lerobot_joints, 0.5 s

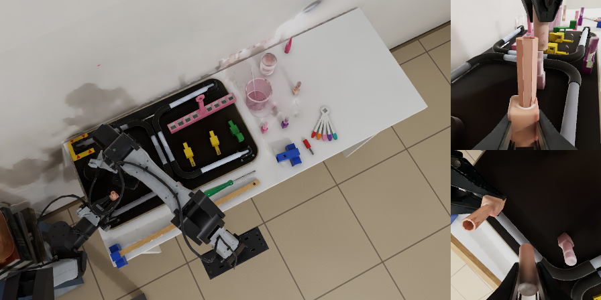R joints 23 109 101 -79 -15 -25, 325 -69 154, -5 25 -97, 74 -64 -21, 16. L joints -21 107 24 68 43 15, 314 10 83, 42 -89 -19, -91 -41 -9, 19. Camera 15 -224 1249, 23 -12 -97, -45 -89 0
{"right_j1.pos": 22.6, "right_j2.pos": 109.0, "right_j3.pos": 100.7, "right_j4.pos": -78.6, "right_j5.pos": -14.8, "right_j6.pos": -25.4, "right_grip.pos": 16, "left_j1.pos": -20.6, "left_j2.pos": 107.2, "left_j3.pos": 24.2, "left_j4.pos": 68.0, "left_j5.pos": 42.9, "left_j6.pos": 15.4, "left_grip.pos": 19}

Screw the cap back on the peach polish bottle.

{"right_j1.pos": 31.4, "right_j2.pos": 108.5, "right_j3.pos": 110.7, "right_j4.pos": -85.7, "right_j5.pos": -10.1, "right_j6.pos": -26.6, "right_grip.pos": 10, "left_j1.pos": -20.6, "left_j2.pos": 107.2, "left_j3.pos": 24.2, "left_j4.pos": 68.0, "left_j5.pos": 42.9, "left_j6.pos": 15.4, "left_grip.pos": 10}
